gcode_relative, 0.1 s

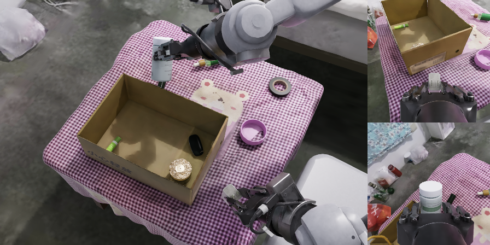R 640 -20 176, 68 -3 -73, -49 -76 -42, 50. L 348 153 63, 60 -21 -77, -34 -94 -1, 26. Camera 284 457 869, 27 -43 -86, -85 -53 0

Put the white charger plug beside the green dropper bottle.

T1 G91 G1 X4.9 Y-15.7 Z-2.7 A-2.7 B-2.0 C1.6 S35.6
T2 G91 G1 X0.6 Y0.6 Z0.2 A0.1 B-0.1 C-0.1 S11.7
